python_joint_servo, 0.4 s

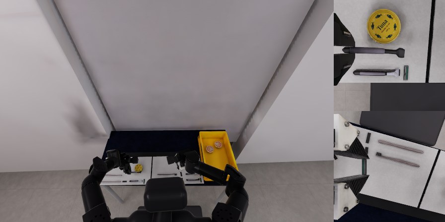R joints -51 -36 75 -102 21 45 66, 487 -83 167, 17 17 -97, 94 27 21, 38. L joints -76 36 -131 -52 40 1 -45, 465 335 68, -6 -18 -98, -100 -4 7, 12. Camera -55 -47 1398, 69 4 -73, 2 -100 -4
right.servo_j([-0.896, -0.620, 1.303, -1.781, 0.360, 0.785, 1.148])
right.gripper.move(0.038)
left.servo_j([-1.324, 0.628, -2.290, -0.912, 0.704, 0.022, -0.777])
left.gripper.move(0.012)

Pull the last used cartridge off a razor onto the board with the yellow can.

right.gripper.move(0.000)
left.servo_j([-1.231, 0.570, -2.268, -0.792, 0.712, -0.020, -0.770])
left.gripper.move(0.000)
